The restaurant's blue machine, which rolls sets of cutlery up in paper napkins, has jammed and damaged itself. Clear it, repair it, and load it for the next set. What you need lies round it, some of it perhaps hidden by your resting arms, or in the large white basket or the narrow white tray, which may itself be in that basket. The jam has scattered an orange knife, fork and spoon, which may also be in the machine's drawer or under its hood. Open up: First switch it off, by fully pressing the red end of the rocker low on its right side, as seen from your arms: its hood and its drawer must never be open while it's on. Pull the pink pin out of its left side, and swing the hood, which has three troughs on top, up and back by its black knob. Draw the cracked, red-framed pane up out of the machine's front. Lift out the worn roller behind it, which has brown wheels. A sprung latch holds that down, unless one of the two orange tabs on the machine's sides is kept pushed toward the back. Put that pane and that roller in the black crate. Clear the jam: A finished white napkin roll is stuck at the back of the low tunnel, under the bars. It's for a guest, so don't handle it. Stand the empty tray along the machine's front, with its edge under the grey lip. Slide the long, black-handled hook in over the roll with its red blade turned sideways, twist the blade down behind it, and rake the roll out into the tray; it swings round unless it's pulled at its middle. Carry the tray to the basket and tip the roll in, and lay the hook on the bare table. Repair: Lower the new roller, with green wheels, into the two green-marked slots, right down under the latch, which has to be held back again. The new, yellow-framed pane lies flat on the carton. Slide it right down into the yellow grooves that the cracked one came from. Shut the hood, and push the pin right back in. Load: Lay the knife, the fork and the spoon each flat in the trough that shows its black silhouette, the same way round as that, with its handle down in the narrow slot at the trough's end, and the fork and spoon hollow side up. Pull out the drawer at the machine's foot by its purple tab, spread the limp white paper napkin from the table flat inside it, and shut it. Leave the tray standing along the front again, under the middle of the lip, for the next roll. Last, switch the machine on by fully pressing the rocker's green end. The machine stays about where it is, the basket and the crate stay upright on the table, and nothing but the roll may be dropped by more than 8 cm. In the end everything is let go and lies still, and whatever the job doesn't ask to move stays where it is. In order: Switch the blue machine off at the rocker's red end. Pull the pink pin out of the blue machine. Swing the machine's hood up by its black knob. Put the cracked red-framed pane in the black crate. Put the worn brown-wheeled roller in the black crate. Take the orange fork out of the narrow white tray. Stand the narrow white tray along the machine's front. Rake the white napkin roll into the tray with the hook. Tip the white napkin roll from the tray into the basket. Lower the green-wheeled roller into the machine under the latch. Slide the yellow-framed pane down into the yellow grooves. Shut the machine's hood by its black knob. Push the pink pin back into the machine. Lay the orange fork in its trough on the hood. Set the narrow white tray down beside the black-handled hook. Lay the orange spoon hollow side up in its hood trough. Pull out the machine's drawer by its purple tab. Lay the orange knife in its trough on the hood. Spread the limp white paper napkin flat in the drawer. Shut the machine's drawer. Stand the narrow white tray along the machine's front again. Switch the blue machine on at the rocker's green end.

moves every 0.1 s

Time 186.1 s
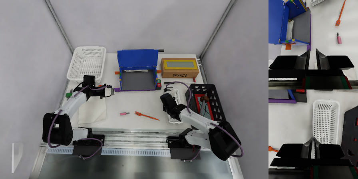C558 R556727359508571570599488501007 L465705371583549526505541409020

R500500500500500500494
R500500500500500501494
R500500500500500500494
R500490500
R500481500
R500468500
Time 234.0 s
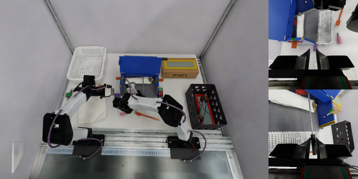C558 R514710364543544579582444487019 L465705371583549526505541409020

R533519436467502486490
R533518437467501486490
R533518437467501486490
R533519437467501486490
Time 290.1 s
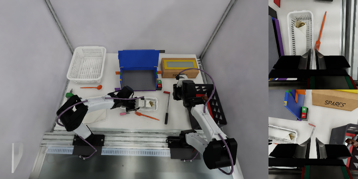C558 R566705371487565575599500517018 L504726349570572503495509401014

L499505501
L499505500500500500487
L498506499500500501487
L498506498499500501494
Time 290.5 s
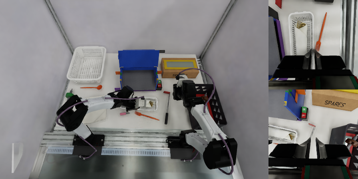C558 R566705371487565575599500517018 L504726350570571504495510401007

L498507498499500501495
L497507499499500501495
L498500498
L498494498
L498487498
L497480498
L496468498499499501495
L494457499500498500495
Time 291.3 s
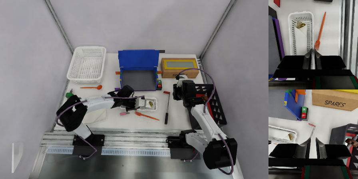C558 R566705371487565575599500517018 L503724349568573502495507400007

L483443504501492501495
L473432509502486501495
L460428513502480502495
L451430515502476504495
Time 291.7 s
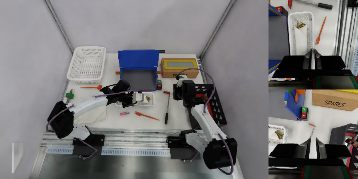C558 R566705371487565575599500517018 L497707351568573510506508400007

L446436513500474506495
L444440511499474507495
L442443511499474507495
L440443512499473507495
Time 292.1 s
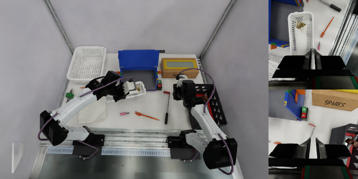C558 R566705371487565575599500517018 L483690356560576525530508405007

L438446515500473506495
L437447517500473505495
L441458518501476504495
L447465517501478503495
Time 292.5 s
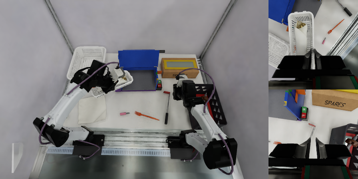C558 R566705371487565575599500517018 L469677362551577538551508414007

L454473518501481503495
L468482511501487502495
L470485517503488501495
L469487521504488500495
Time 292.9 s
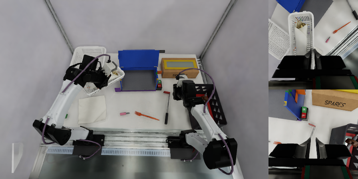C558 R566705371487565575599500517018 L458672367543578545564508423007

L464484530505485499495
L474484524505489499495
L478486527506490499495
L479487530507490498495
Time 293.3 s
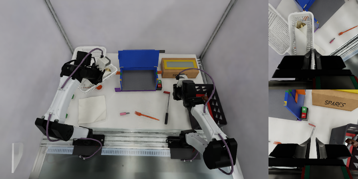C558 R566705371487565575599500517018 L449672374537579549573508433007

L473487539509487498495
L478486534509490498495
L481486536510490498495
L482487539510489499495
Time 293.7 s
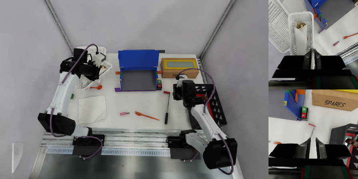C558 R566705371487565575599500517018 L442675382531579553581507442007

L478488546511486499495
L481487538510489499495
L480489539510488500495
L479488541511487501495
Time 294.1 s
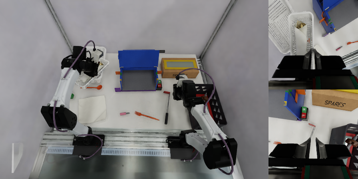C558 R566705371487565575599500517018 L438678390528578555586506449007

L476490548511485501495
L479489540511488501495
L479490541510487502495
L479490542510486502495
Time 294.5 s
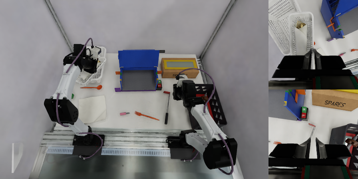C558 R566705371487565575599500517018 L433683401521578559591506459007

L477492548510484502495
L479490540510487502495
L478491539510487502495
L477489541510486503495
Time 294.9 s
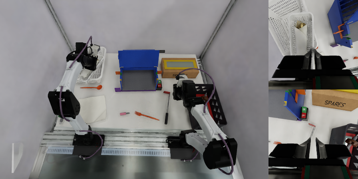C558 R566705371487565575599500517018 L430688409515578560594506468007

L476489549511484503495
L479488541510487503495
L478491539509487503495
L476490539509486502495
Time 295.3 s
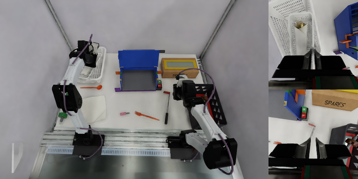C558 R566705371487565575599500517018 L426692421508578562597508478007

L475488545510485503495
L477488539510486503495
L479489533509488503495
L480486527508489503495
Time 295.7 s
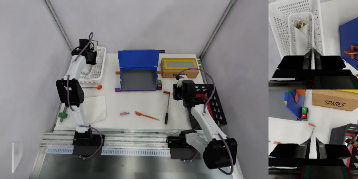C558 R566705371487565575599500517018 L423697429502577563599508487007

L481481528509490503495
L481480526509490503495
L482482521508491503495
L483483517507492503495
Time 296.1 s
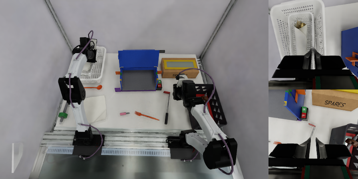C558 R566705371487565575599500517018 L421698435498576565599508493007

L484482516507493503495
L484482516507493503495
L484482515507493503495
L484482514507493503495
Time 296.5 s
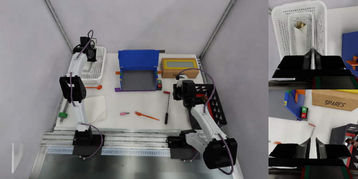C558 R566705371487565575599500517018 L420699438497576565600508496007

L485481511506494503495
L486480509506495503495
L487479507506495504495
L488479505506495504495
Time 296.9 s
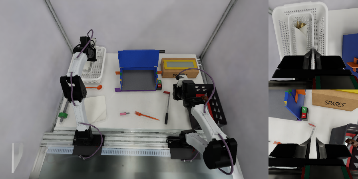C558 R566705371487565575599500517018 L420699439496576565600508497007

L488480505506496504495
L489480505506496503495
L490480505506497503495
L492481505505497502495
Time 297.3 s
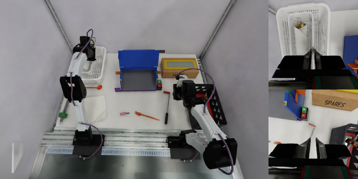C558 R566705371487565575599500517018 L418698440492574566599511500007

L495485504505498501495
L498488502503499501495
L500494500
L501496499
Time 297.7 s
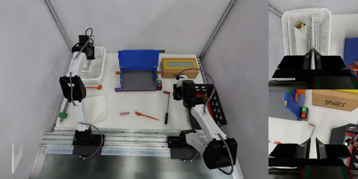C558 R566705371487565575599500517018 L416696441490573568599512502007

L502496499
L502496499
L502496499
L501496499
L501496499
L501497499
L501498498
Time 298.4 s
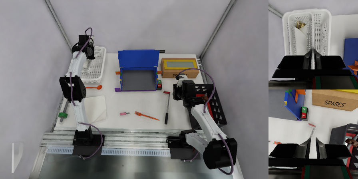C558 R566705371487565575599500517018 L416695441490572569599512502007

L501499498
L501499498
L501500498
L501502498
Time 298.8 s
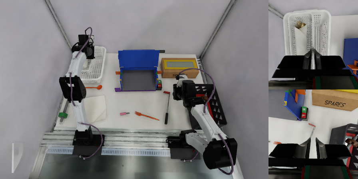C558 R566705371487565575599500517018 L416694441490572569599512502007

L501503499
L501503499
L501503499
L501503499
L500502500
L500502500
L500501500500501495495
L499500500500501490495
L498499500500500482495
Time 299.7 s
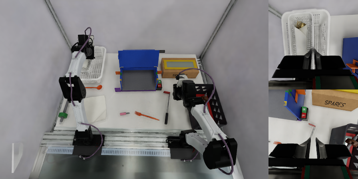C558 R566705371487565575599500517018 L417694441492572569600510501007

L496496500500500476495
L496494501501500472495
L500495503501501470495
L505500502500502468495
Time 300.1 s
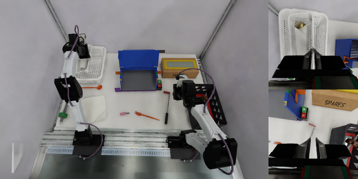C558 R566705371487565575599500517018 L413691440505571570599488504007

L508501502499503467495
L509505503499503467495
L508507504499503466495
L507512505498504466495
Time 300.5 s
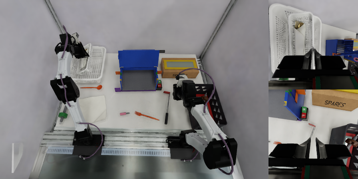C558 R566705371487565575599500517018 L412687439526564572591458505007

L507514507498504466495
L507517508498504465495
L507517507499504465495
L507516506499505465495
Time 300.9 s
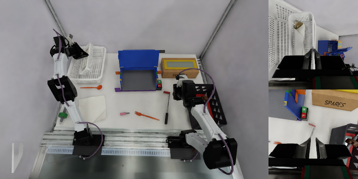C558 R566705371487565575599500517018 L411686440542554573576435505007

L507516505499505464495
L507514505500505464495
L507516504500505464495
L507515503500506464495
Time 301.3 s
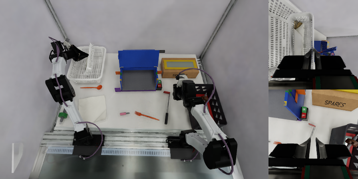C558 R566705371487565575599500517018 L411687440554539574554416506007

L506512503500506465495
L505509503501506465495
L504511502501506465495
L503513500500506465495
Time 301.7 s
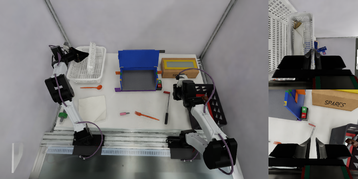C558 R566705371487565575599500517018 L412686441563520575526404503007

L502513499500506466495
L501511498500506475495
L500510497500506484495
L500510496500505491495
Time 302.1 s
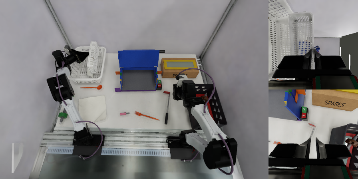C558 R566705371487565575599500517018 L412684442567503574505400500007

L499516496498504495495
L499523497495503504495
L499528498494502512495
L499527499493501519495
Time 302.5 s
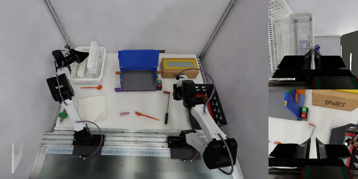C558 R566705371487565575599500517018 L413686441569506572509400500007

L499518499495500525495
L500512498497500528495
L501511496496500529495
L503509494496500530495
